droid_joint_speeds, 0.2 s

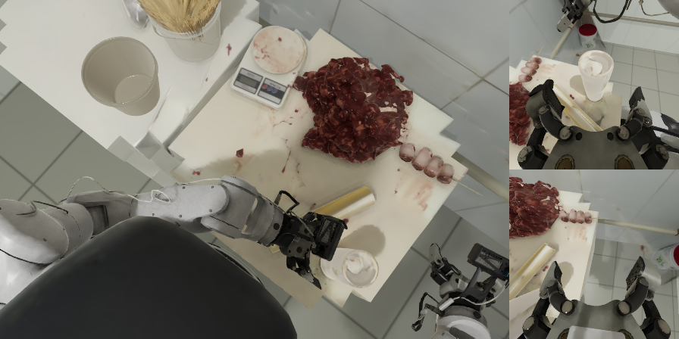R joints -88 -65 110 -121 -56 -11 65, 459 -368 203, 80 10 -59, 16 -99 4, 121. L joints 73 -79 -45 -117 64 -23 -49, 297 -149 218, 23 -89 -40, -97 -25 0, 121. Camera 208 -15 996, 17 13 -98, 61 -79 0

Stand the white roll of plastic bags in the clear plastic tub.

[0.00, 0.00, 0.00, 0.00, 0.00, 0.00, 0.00, 0.00, -0.10, -0.25, 0.15, 0.40, 0.21, 0.01, 0.18, 0.00]
